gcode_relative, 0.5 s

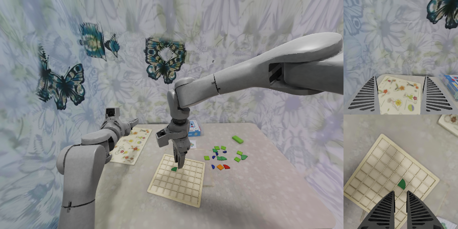R 330 -5 49, 0 -1 -100, 93 36 0, 31. L 481 266 192, 93 9 -34, 10 -100 0, 119. Base. Camera -120 24 581, 86 0 -51, 0 -100 -1

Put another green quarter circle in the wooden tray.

T1 G91 G1 X30.0 Y-95.1 Z14.2 A0.5 B-0.1 C-15.8 S30.3
